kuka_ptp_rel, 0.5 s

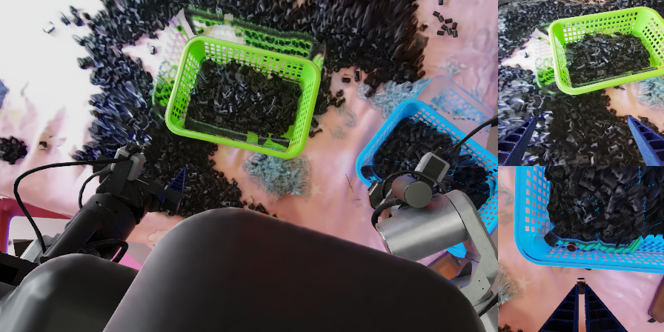R joints -9 -37 32 -114 -17 82 -31, 289 -233 135, 29 -7 -95, -28 -96 -1, 9. L joints 41 16 -15 -117 10 13 94, 235 219 157, 79 -12 -60, -15 -99 0, 103. Camera 139 9 1035, 15 5 -99, 29 -96 0

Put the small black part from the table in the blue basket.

R: PTP_REL {A1 -6.18, A2 7.45, A3 -3.19, A4 25.12, A5 -0.68, A6 -10.36, A7 -3.21}
R: GRIP(0.0)
